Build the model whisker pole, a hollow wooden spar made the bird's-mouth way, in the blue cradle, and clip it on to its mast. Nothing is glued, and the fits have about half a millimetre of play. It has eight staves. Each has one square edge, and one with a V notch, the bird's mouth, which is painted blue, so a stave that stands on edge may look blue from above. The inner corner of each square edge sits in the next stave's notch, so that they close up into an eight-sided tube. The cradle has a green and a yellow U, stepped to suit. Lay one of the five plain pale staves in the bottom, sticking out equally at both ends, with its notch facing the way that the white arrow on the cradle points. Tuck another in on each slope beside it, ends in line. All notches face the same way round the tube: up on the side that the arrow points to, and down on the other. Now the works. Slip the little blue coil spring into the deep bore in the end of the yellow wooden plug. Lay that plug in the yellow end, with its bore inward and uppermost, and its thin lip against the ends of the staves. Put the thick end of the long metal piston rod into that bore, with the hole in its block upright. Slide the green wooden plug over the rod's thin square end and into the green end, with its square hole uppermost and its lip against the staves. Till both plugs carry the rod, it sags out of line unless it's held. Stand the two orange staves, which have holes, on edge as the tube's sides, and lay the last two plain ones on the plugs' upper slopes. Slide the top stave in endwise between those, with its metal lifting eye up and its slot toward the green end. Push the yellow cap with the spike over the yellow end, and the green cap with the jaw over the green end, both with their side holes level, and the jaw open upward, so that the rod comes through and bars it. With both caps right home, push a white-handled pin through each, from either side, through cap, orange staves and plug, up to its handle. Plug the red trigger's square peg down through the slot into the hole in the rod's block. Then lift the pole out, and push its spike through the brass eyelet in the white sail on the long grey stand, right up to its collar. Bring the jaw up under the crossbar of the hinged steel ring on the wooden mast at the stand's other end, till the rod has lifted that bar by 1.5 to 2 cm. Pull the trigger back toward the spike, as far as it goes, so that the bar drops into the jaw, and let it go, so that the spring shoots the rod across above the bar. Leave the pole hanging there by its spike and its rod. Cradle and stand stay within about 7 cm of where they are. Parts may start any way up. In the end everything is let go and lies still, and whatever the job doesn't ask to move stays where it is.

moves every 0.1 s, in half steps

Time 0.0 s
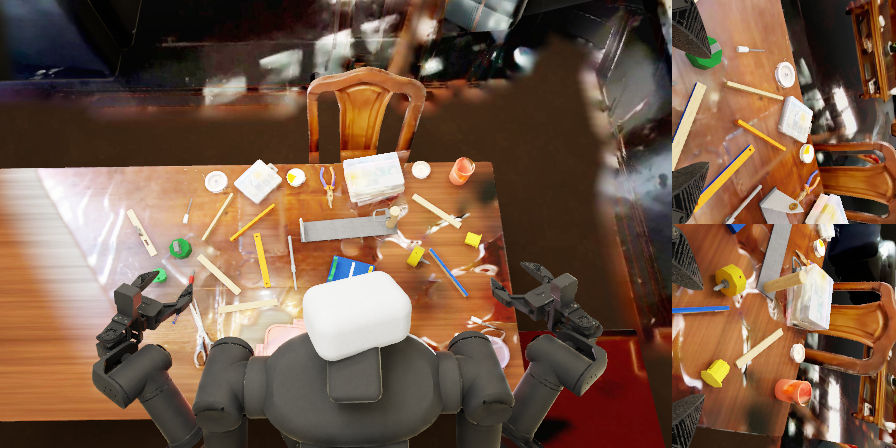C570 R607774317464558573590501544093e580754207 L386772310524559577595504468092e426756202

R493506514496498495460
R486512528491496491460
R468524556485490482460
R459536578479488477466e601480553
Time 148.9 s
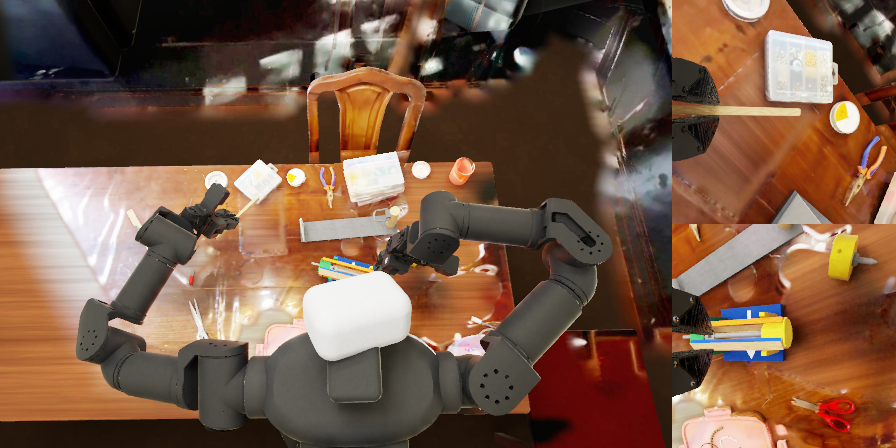C570 R521777316474597501475494404012e607689304 L413802362529586542575507434008e377726259

L604428453510538507493e488482483
L609428455509538505493
L606438454510538507493
L610446452511538506493
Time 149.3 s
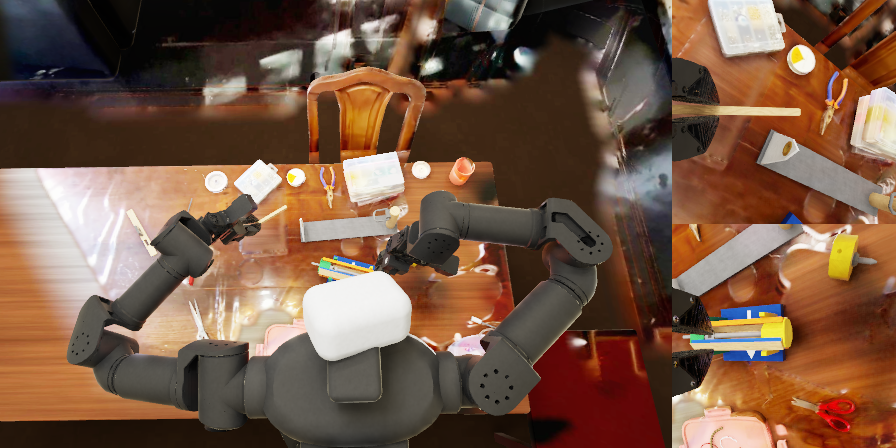C570 R521777316474597501475494404012e607689304 L437787351537585538552516416008e376723258

L617472447512540503493
L619492448512542503493
L623520442511542504493e519536513
L628530442512542503493e526548514
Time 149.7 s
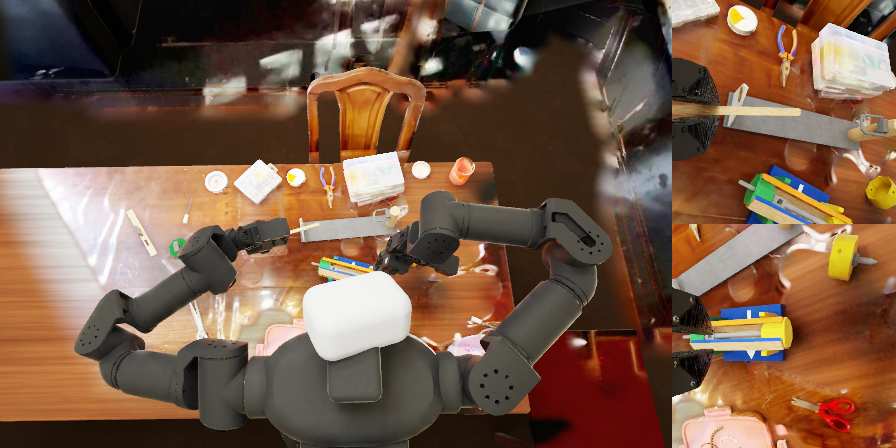C570 R521777316474597501475494404012e607689304 L456786344543583536529526408008e377725260

L629542437512542501493
L626544439513542501493
L623548438513540501493
L622550436513540501493
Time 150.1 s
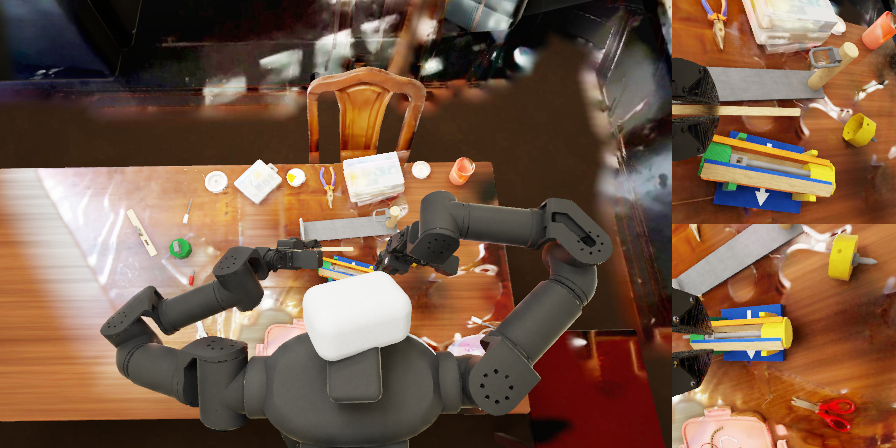C570 R521777316474597501475494404012e607689304 L484795332552579532498538408008e384735264

L613548440512538501493
L601546446512534501493e545548517
L573534462509524500493e536538508
L550528469503516501493
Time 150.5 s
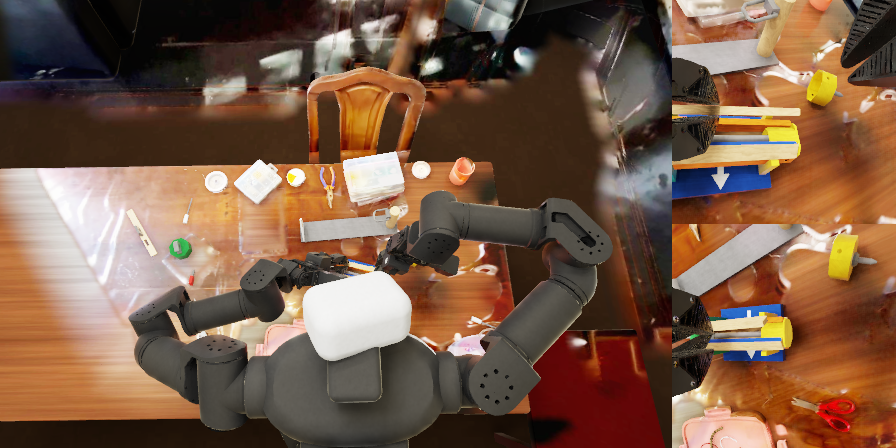C570 R521777316474597501475494404012e607689304 L502802324558577527480546413008e391743267

L520514486501506502493
L508504494
hold
hold
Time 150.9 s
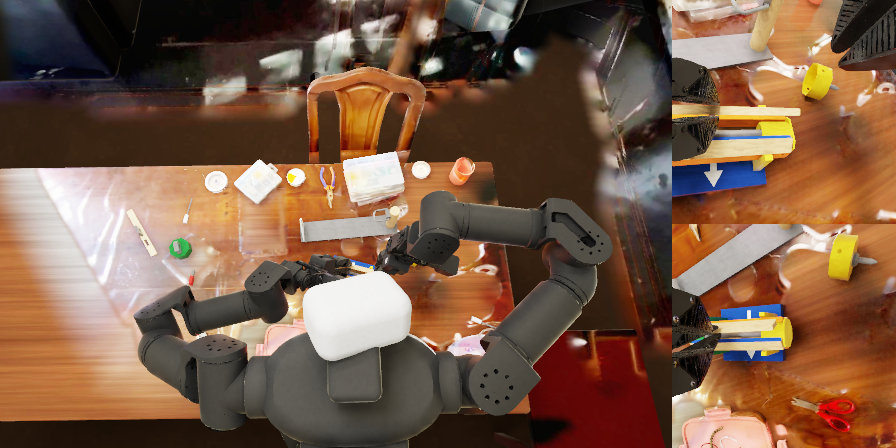C570 R521777316474597501475494404012e607689304 L503803323558577526478546414008e393744268

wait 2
L500510500
L500520500502502499492
L500524500
L497524499
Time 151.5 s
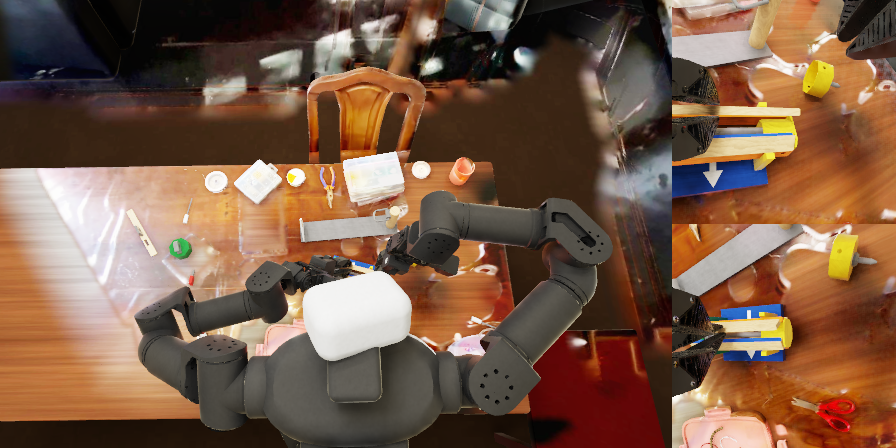C570 R521777316474597501475494404012e607689304 L504806323558577527478547414009e393744267

L498518501
L500514500
L500510500
L500510500
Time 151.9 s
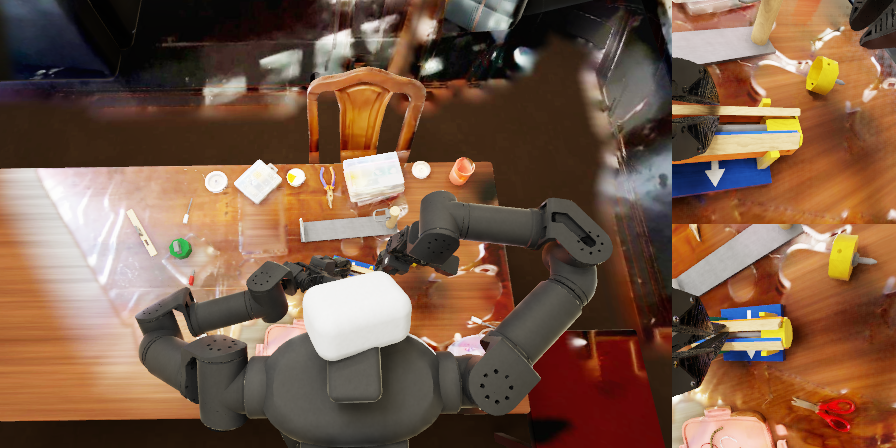C570 R521777316474597501475494404012e607689304 L503808323558577527478547414009e393745267

L500506500
L499504498
hold
hold
L499502498499500498514
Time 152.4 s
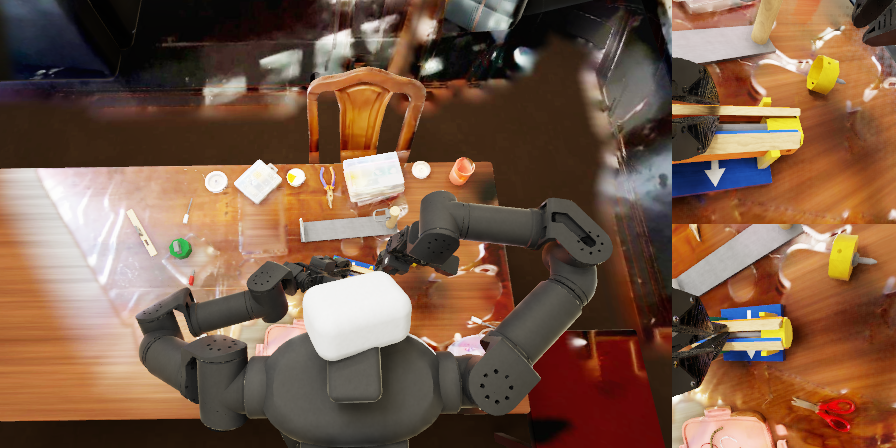C570 R521777316474597501475494404012e607689304 L504809323558577526478547414009e393745267

hold
hold
L499500503501498502496
L498502501499498503493
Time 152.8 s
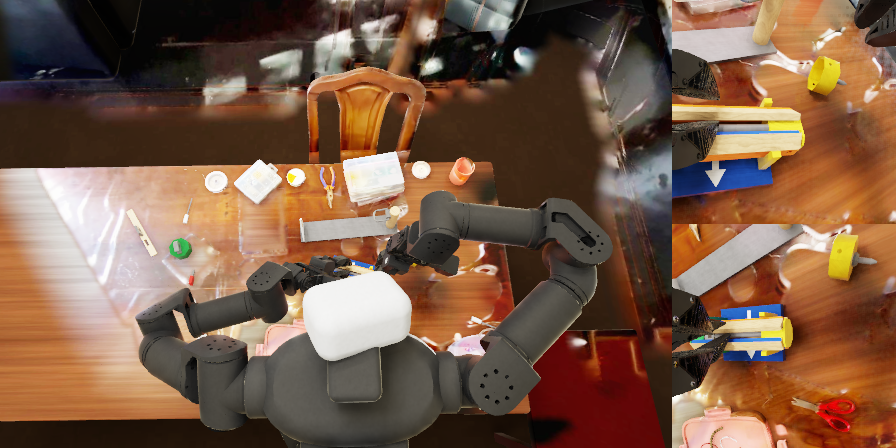C570 R521777316474597501475494404012e607689304 L503809323558577527478547414019e393745266

L501500497498500501494
hold
hold
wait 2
L497494499
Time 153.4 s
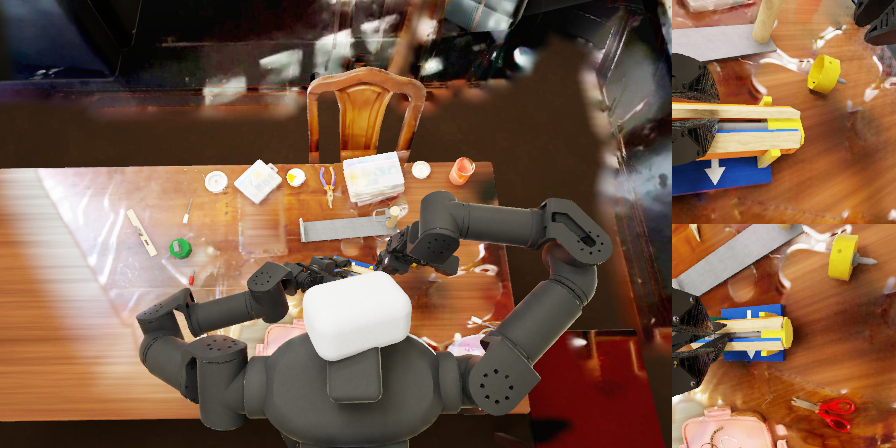C570 R521777316474597501475494404012e607689304 L503809323558577526478546414014e393745267

L494490496
L484480494
L474470492
L471466489
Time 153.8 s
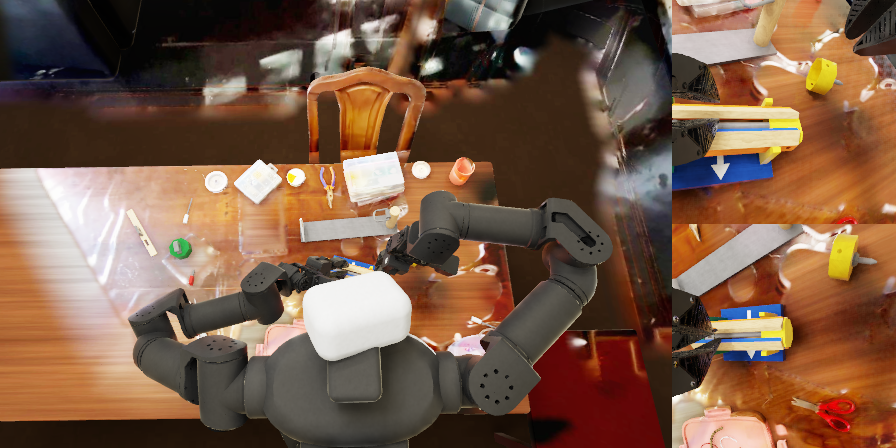C570 R521777316474597501475494404012e607689304 L500804321558577526478546414014e390742265

L471466489
L481482493
L493494499
hold
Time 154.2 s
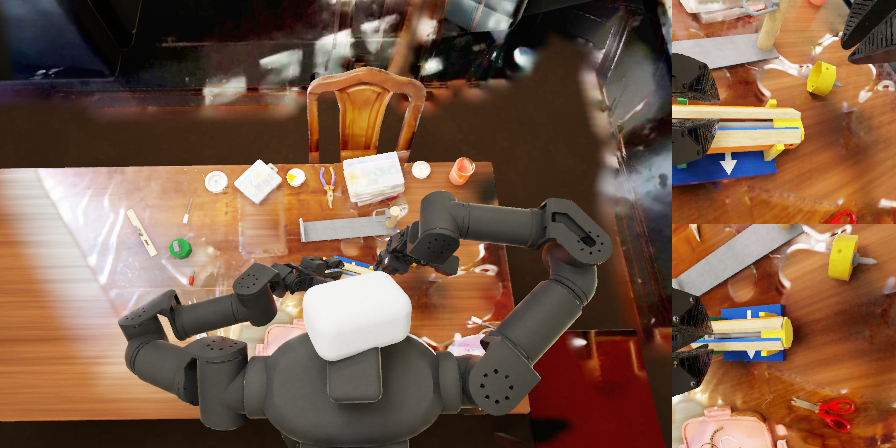C570 R521777316474597501475494404012e607689304 L497801320558577527478546414014e387739264

hold
L481500502497494499511
L463500506494486501511
L424498517491470504510
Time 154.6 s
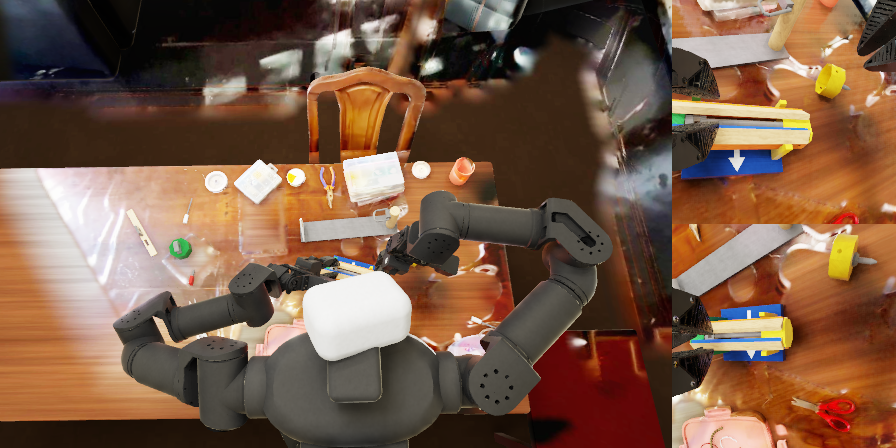C570 R521777316474597501475494404012e607689304 L492801321556578528485543411021e385737262

L402492520486460504505
L377492525485452505500
L366490530485446505500
L360492531486444504500e474472444
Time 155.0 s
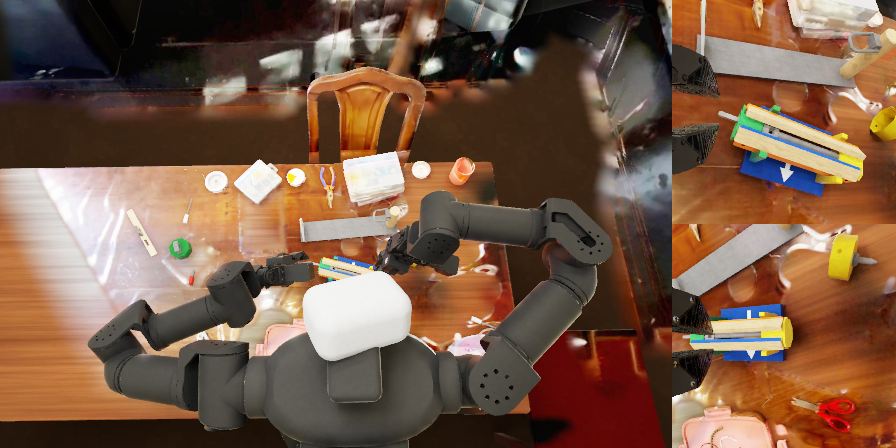C570 R521777316474597501475494404012e607689304 L468800325543583535516531406024e379731254

L359490533490444502500e482480440
L358494531492444501500
L356494532494442501500
L355498533494440501500
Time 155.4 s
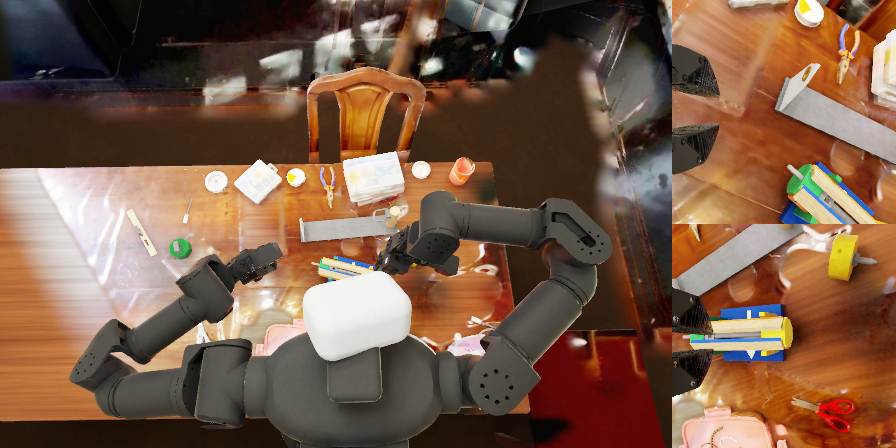C570 R521777316474597501475494404012e607689304 L441800330526586543552525418024e377729243

L356498532496440500500
L357500530499440498500
L359502529502440495500
L360506526504440494500
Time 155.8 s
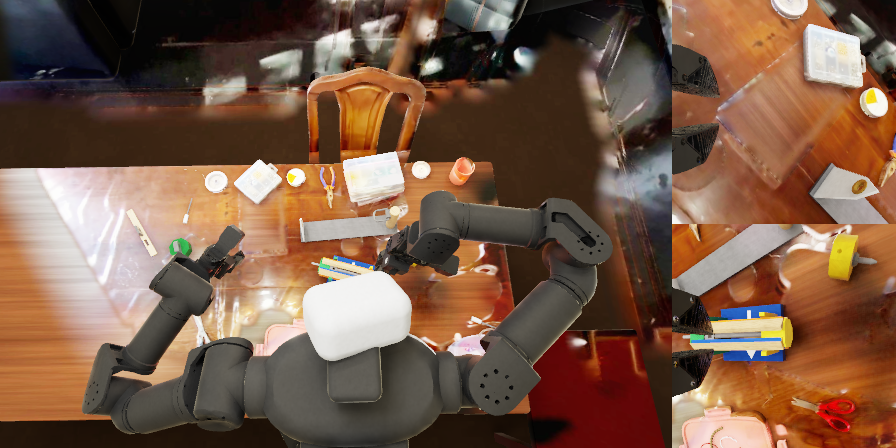C570 R521777316474597501475494404012e607689304 L416800335511586549578523442024e381736234

L359506524504442494500
L361508523506442493500
L361508528510440493500
L362512525511442491500
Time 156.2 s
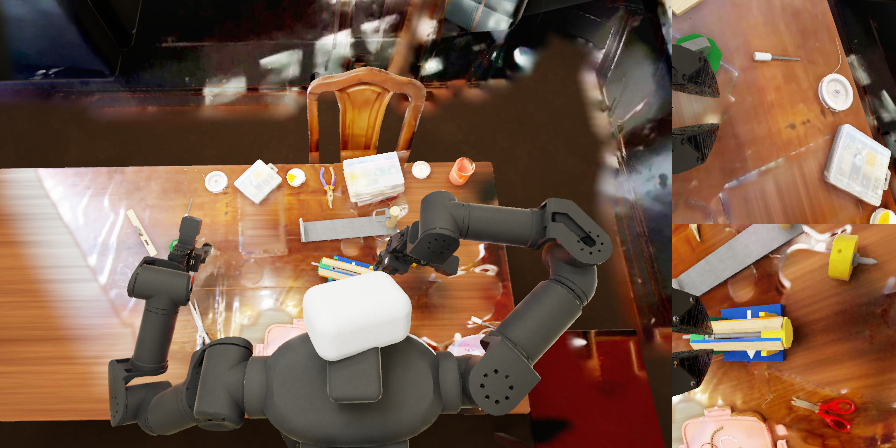C570 R521777316474597501475494404012e607689304 L385802341491584554597521484024e391747233

L364514524513444490500
L362514525516444491500
L367518525517444490500
L368530525520446491500
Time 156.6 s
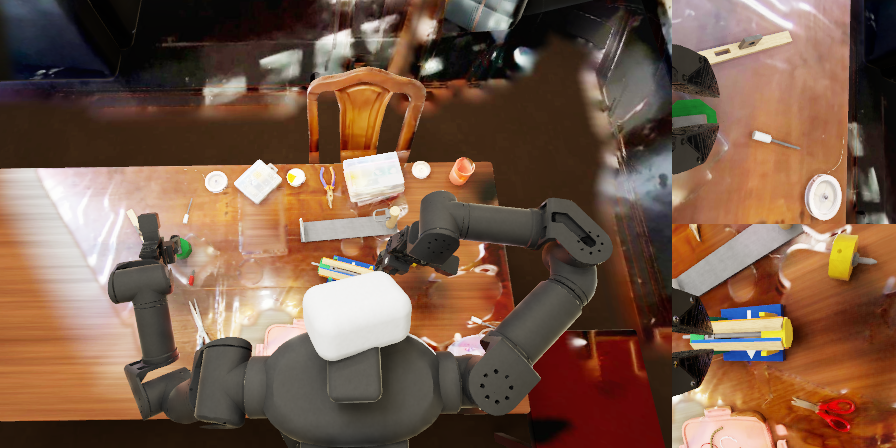C570 R521777316474597501475494404012e607689304 L357805346474578557596515524024e399755239

L372540523522448490500
L387552516519454489500
L397552516519460489500
L428542511514472492500
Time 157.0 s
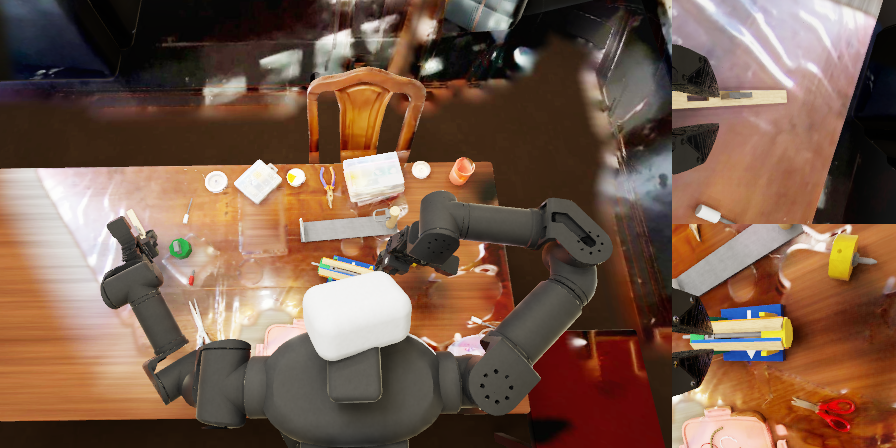C570 R521777316474597501475494404012e607689304 L335813350461572558585503553024e405759247

L451530504508480494500
L477514504504490498500
L493506499
hold
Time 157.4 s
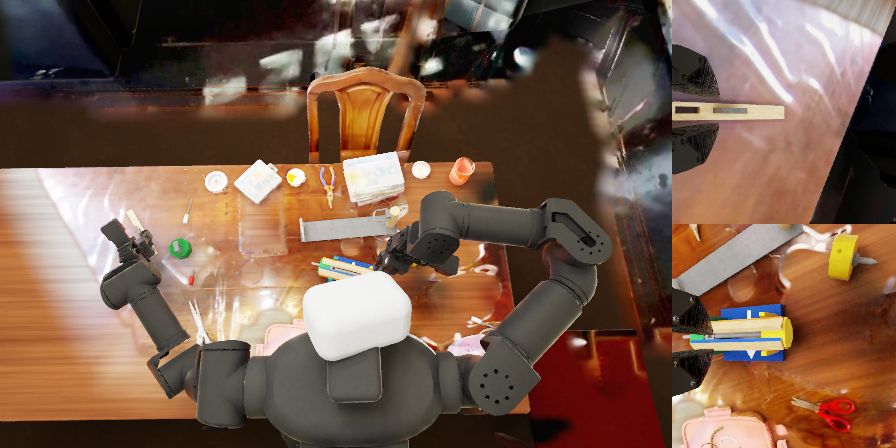C570 R521777316474597501475494404012e607689304 L331816351459571557582501558024e405759251

hold
L493512508
L488522517
L487530524
L483530525
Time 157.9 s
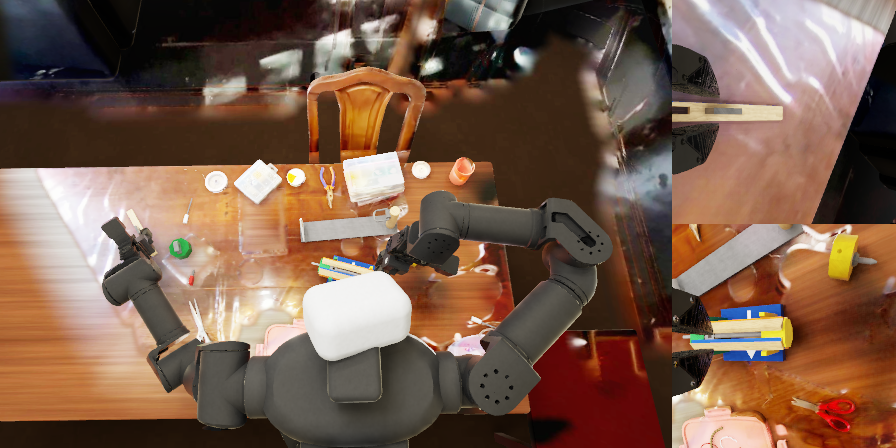C570 R521777316474597501475494404012e607689304 L328820354458571557581501558024e404758254

L486526522
L488522517
L492516512
L494510507
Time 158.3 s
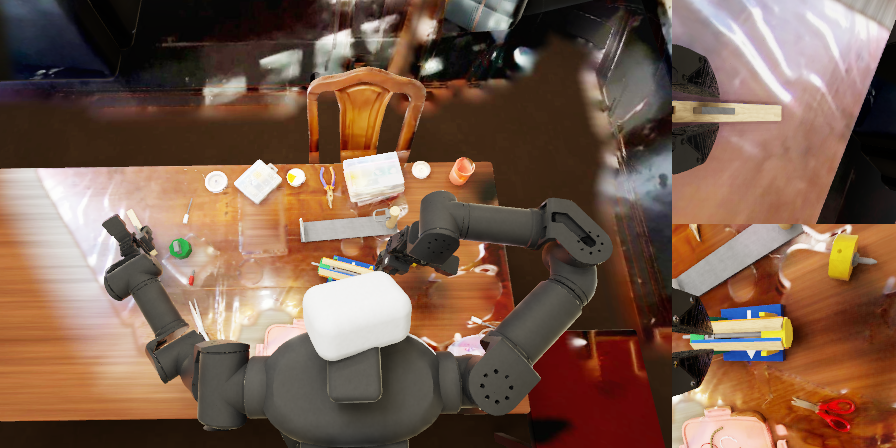C570 R521777316474597501475494404012e607689304 L326824357459571557581501558024e403756259

L497504503
hold
hold
hold
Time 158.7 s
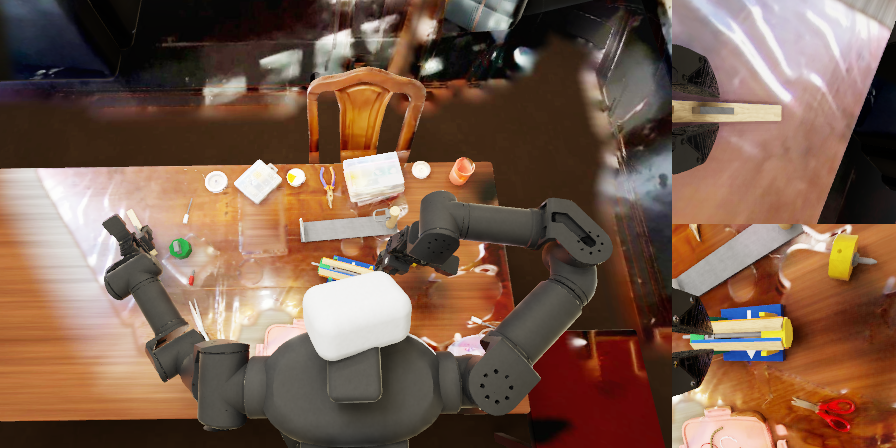C570 R521777316474597501475494404012e607689304 L326825357459571557581501558024e403755259

L498500501500500500476
L500500500500500500476
L500500500500500500483
L500500500500500500494
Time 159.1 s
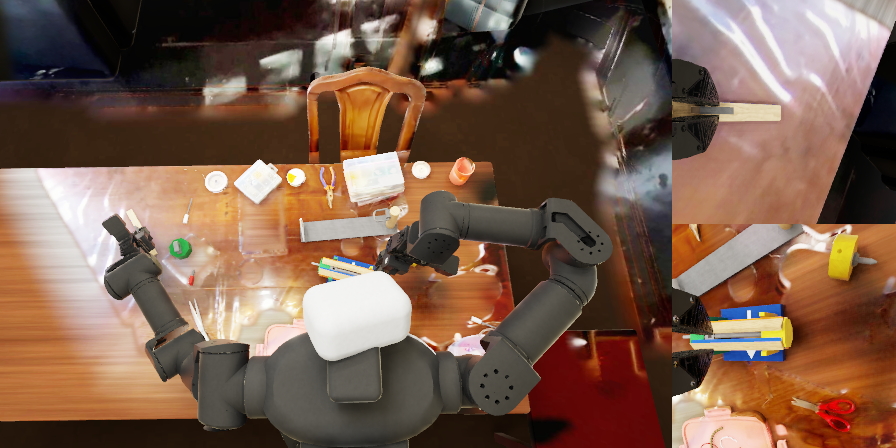C570 R521777316474597501475494404012e607689303 L326825357459571557581501558007e403755259

L500500500500500500494
L500500500500500500494
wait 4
R500502500499508503508 L500494500
R502504499497518503508 L500488500
R507512497491536509506 L508470499498504501494
R510518498486550513500 L515454495494508501494
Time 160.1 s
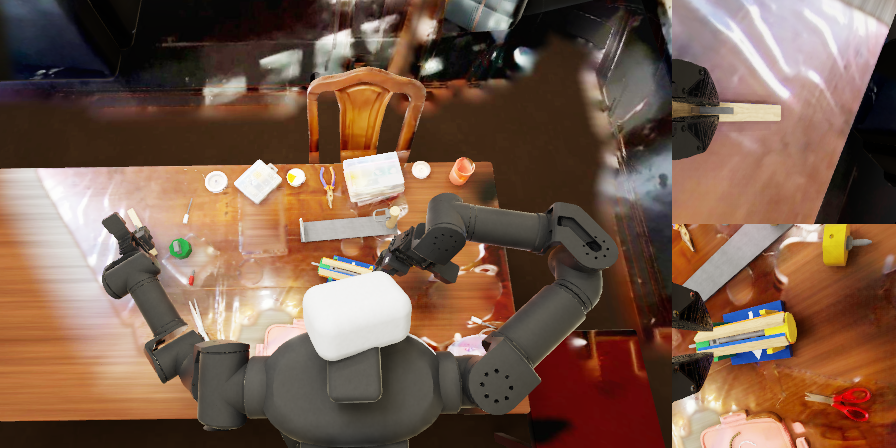C570 R521778316469595503458489410019e611691300 L328821357460572557583501556007e402755258

R516524497482560513500 L545438493483522501494
R515526493478564514500 L569428488475534503494
R516528491477566517500 L597428487469550503494
R517528490475564518500e548540428 L613434482464558503494
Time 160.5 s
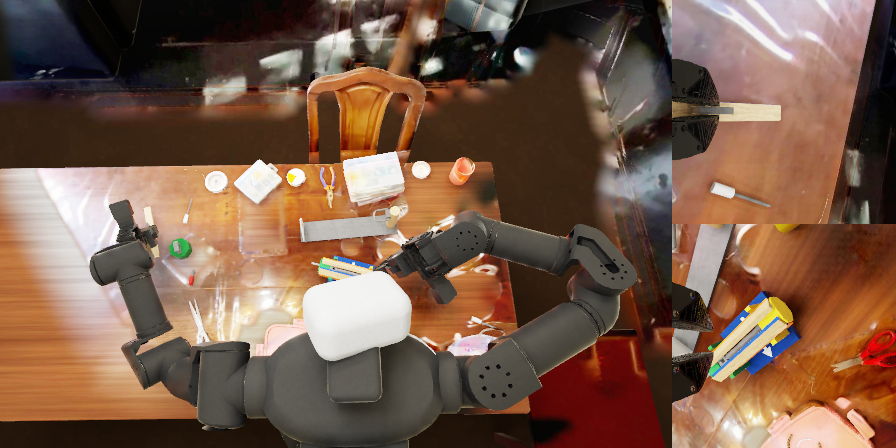C570 R523782316459591506425470441019e621697288 L344809354476583550595509531007e394749254

R517528488473562517500e542536428 L618446479466564502494
R512526492473564519500 L620458479468566501494
R514528492472562520500 L618476470469566499494
R516530486467560519500 L619486472474568496494
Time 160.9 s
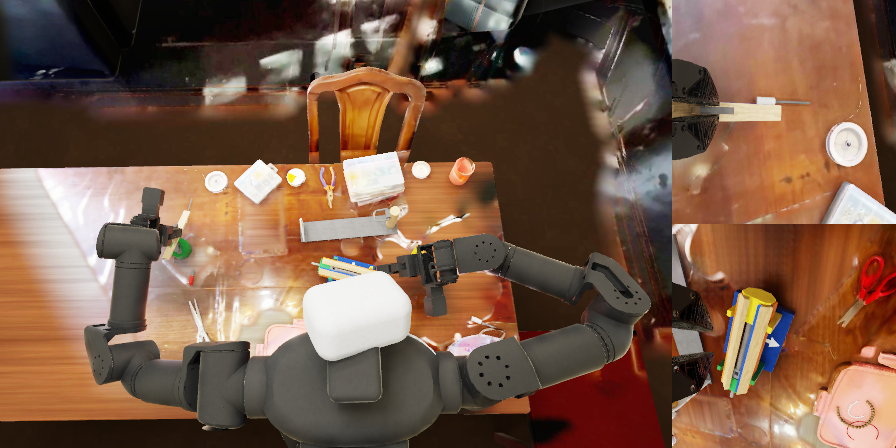C570 R525786317451587509414453480019e627701276 L367801351497592539599509488007e382736254

R514530487465560520500 L617494473480570494494
R512530488466558522500 L618500470481570491494
R512530488463556521500 L618504469483568488494
R513532490462556522500 L618504470487568486494
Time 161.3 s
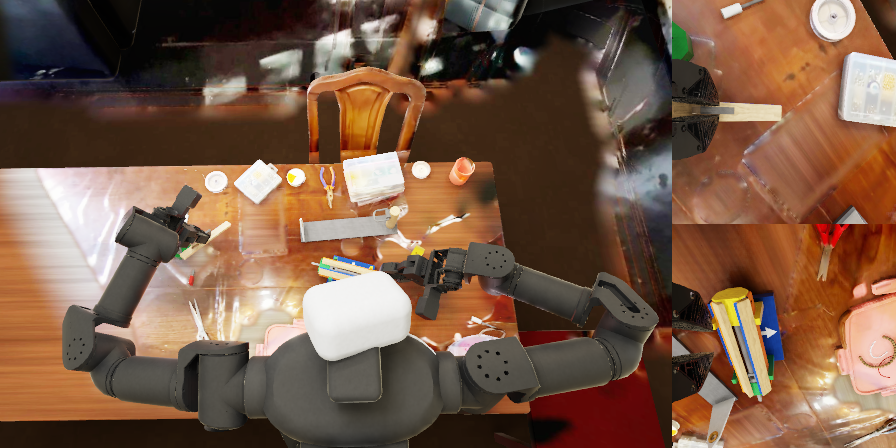C570 R527791316442581512424441529019e630702266 L392800346520595523581497442007e375721256

R514532492462556522500 L621508471492568482494
R516534491462554522500 L624508472495568478494
R514534492460552523500 L621512471497566475494
R516536493458552523500 L624512474502566471494
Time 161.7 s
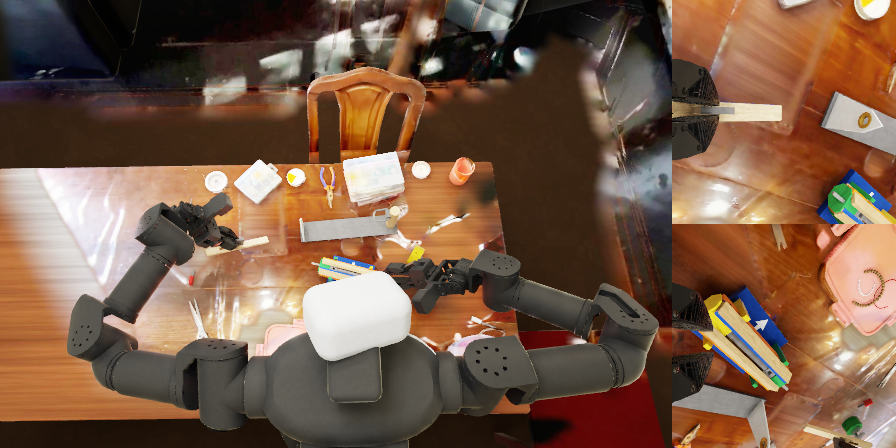C570 R528797315432572515459446574019e631703262 L420801340545589502536484408007e376722260

R517536494456550524500 L623516475506564469494
R517538494453548523500 L623516477507560466494
R515546495453548523500 L617518478508554465494e546570523
R512552492454546525500 L608518482510548465494e553572524
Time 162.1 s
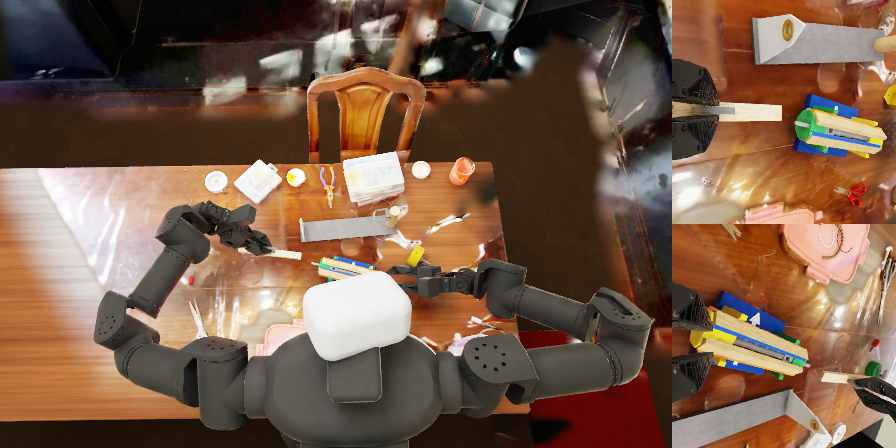C570 R531803315426565518494467594019e631705262 L442804336559579485494486401007e382731264

R513558490456540524500 L579514486507532473494
R514562492457536522500e489544505 L551512492505520482494
R511550495469526514500e491538500 L523504498503510492494
R506534495481518511500 L509502500
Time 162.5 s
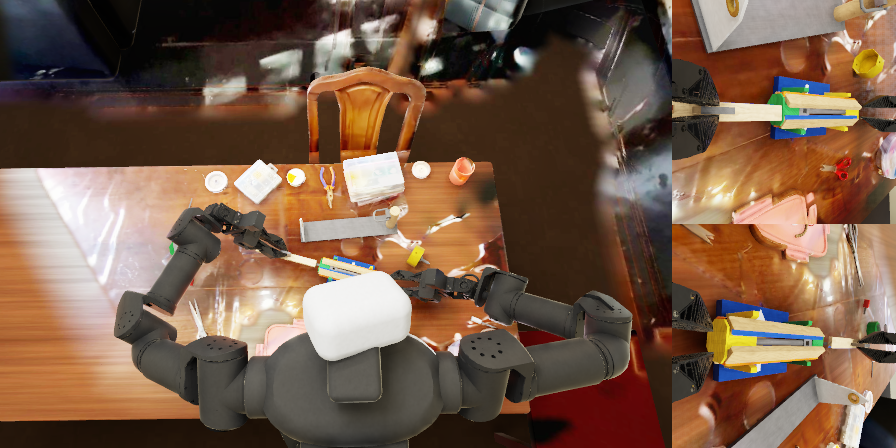C570 R533814314421558520523497597019e629712263 L453806333567571477475492403007e388739268

R503514497490508507500
R504508498
hold
hold
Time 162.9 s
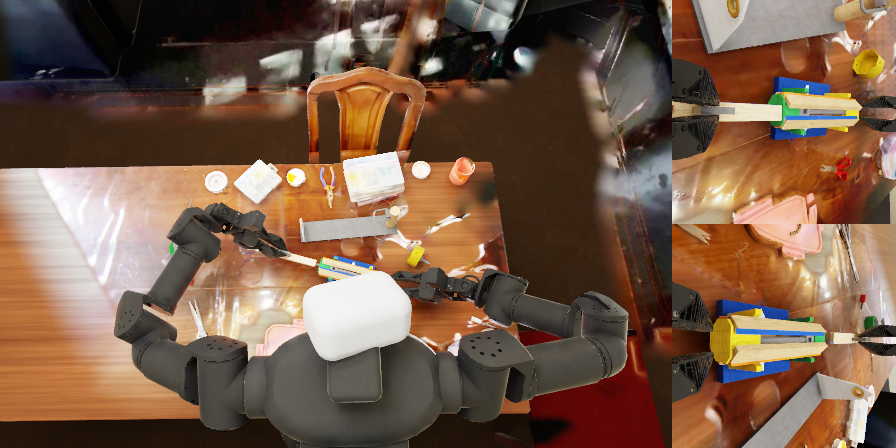C570 R533815314421557520525500597019e629714264 L453806333567571477475492403007e388739268

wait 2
R493502499 L503500501
R487504501 L506502499
R484506503 L507502497498500501494
R482504504 L509504496
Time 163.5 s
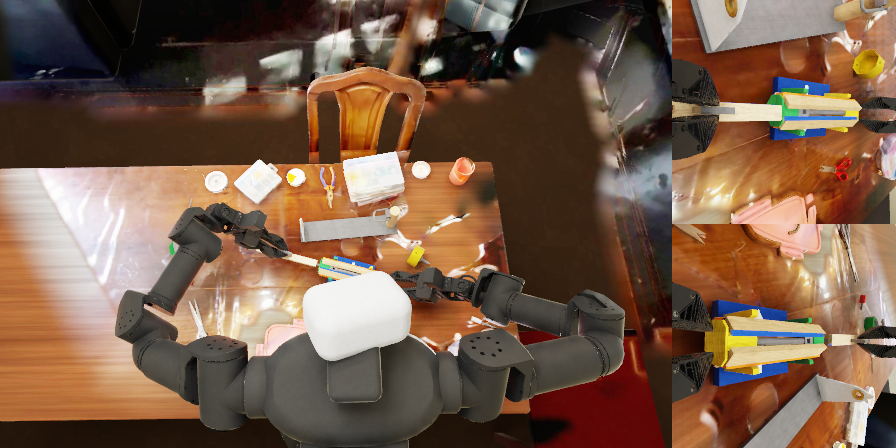C570 R531816314420557520525501597019e628715265 L454806333567571477476492403007e389739268

R486502504 L512502497
R491500504 L512502497497498499494
R495500504 L512500497
R497500503 L514500496
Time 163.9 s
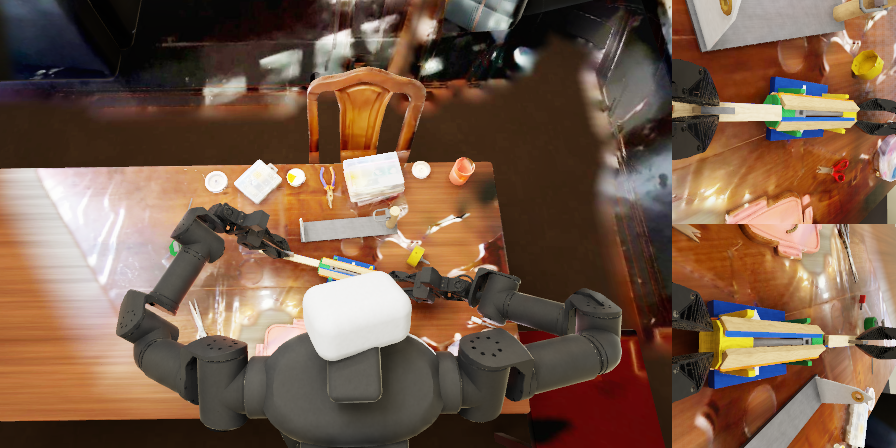C570 R529816314420557520525501597019e628716266 L456806333567571477476491403007e389740268

L514500496
L513502494
L513502494
L513502494
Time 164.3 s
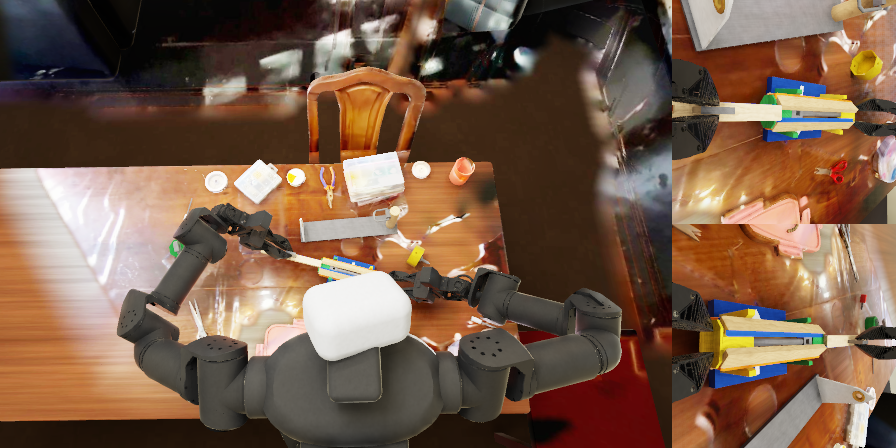C570 R529816314421557520525501597019e628716266 L458806333567571477477490403007e389740268

L516500493
L518500492
R499496503 L520500491
R499496503 L523500492
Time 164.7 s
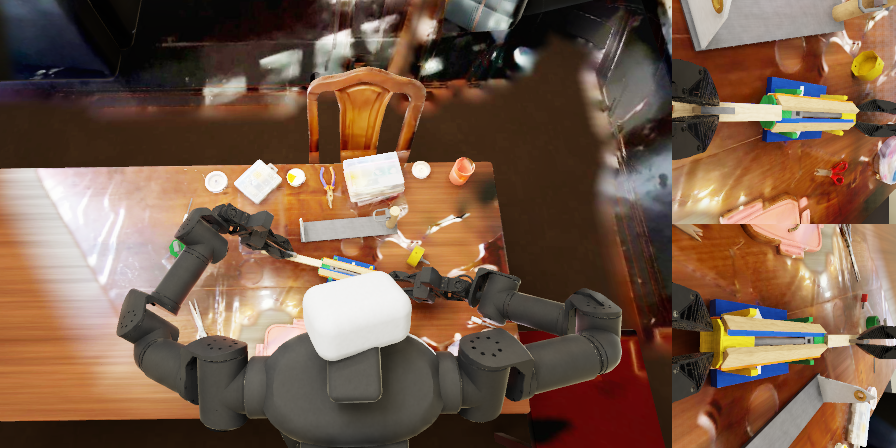C570 R530817314421558520525501597019e628716266 L458806333566571477477490403007e389740268

R496496502 L522500490
R496494502 L520500491
R495494502 L518500492
R495494502 L518500492
R494494501 L518500492
R494494501 L518500492
R494494501 L518500492
R495494502 L518500492
R495494502 L518500492
R494494501 L518500492
R494494501 L518500492
R494494501 L518500492
R494494501 L518500492
R495494502 L513500494
